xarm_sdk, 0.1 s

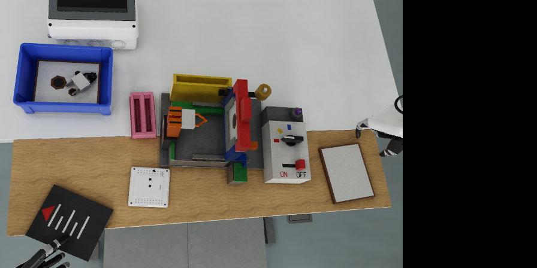R 352 -348 48, -53 30 -79, 74 62 -26, 59, tips -115 104 153, -126 181 163, -106 114 121, -122 112 104, -143 110 95. L 165 349 5, 87 -50 0, 0 0 -100, 35, tips 48 108 187, 51 178 197, 52 125 145, 71 129 131, 93 133 126. Camera 153 203 774, 29 -17 -94, -4 -98 17
right.set_servo_cartesian([351.9, -348.1, 47.6, -161.7, -33.6, 119.9])
right.set_gripper_position(549)
right.move_thumb(-115.2, 104.0, 152.6)
right.move_index(-125.9, 181.1, 162.6)
right.move_middle(-106.3, 114.1, 121.0)
right.move_ring(-122.1, 112.1, 104.3)
right.move_little(-143.5, 110.1, 95.4)
left.set_servo_cartesian([165.4, 349.3, 5.0, -89.8, -0.1, -120.0])
left.set_gripper_position(306)
left.move_thumb(47.8, 108.2, 186.8)
left.move_index(51.2, 178.3, 197.4)
left.move_middle(52.3, 124.7, 144.6)
left.move_ring(70.6, 129.5, 131.2)
left.move_little(92.7, 133.2, 125.8)

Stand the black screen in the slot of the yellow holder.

right.set_servo_cartesian([352.0, -348.2, 47.5, -161.7, -33.6, 119.9])
right.set_gripper_position(595)
right.move_thumb(-115.0, 104.5, 152.6)
right.move_index(-125.9, 180.4, 162.8)
right.move_ring(-122.0, 112.1, 104.2)
left.set_servo_cartesian([165.5, 349.4, 5.1, -89.8, -0.1, -119.6])
left.set_gripper_position(0)
left.move_thumb(48.3, 119.0, 185.9)
left.move_index(51.3, 164.9, 195.8)
